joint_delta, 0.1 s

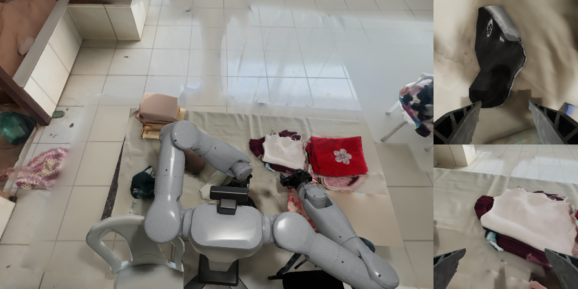R joints 13 28 -46 -131 66 14 -7, 351 -310 173, 78 20 -59, 25 -97 0, 82. L joints 158 90 -139 -106 -43 22 -36, 274 -63 108, -1 -8 -100, -55 83 -6, 50. Camera -188 28 1292, 51 2 -86, 7 -100 1

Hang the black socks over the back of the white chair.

L520591499567523485465486
